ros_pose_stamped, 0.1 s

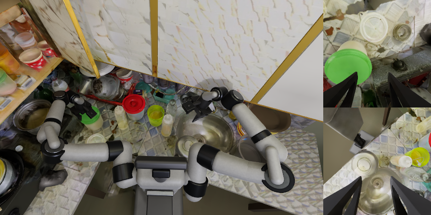R 255 -144 456, -20 38 -90, 87 50 1, 48. L 352 473 257, -19 11 -98, -82 53 22, 50. Camera -149 10 1167, 54 -1 -84, 1 -100 2
right_pose: {position: {x: 0.2552, y: -0.1435, z: 0.4555}, orientation: {x: -0.487, y: -0.845, z: -0.116, w: 0.188}}
right_gripper: {position: 0.0481}
left_pose: {position: {x: 0.3517, y: 0.4733, z: 0.2572}, orientation: {x: 0.476, y: -0.872, z: -0.096, w: 0.057}}
left_gripper: {position: 0.0500}

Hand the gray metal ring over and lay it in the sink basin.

right_pose: {position: {x: 0.2467, y: -0.1372, z: 0.4462}, orientation: {x: -0.510, y: -0.815, z: -0.163, w: 0.221}}
right_gripper: {position: 0.0478}
left_pose: {position: {x: 0.3246, y: 0.4886, z: 0.2464}, orientation: {x: 0.539, y: -0.833, z: -0.105, w: 0.064}}
left_gripper: {position: 0.0498}
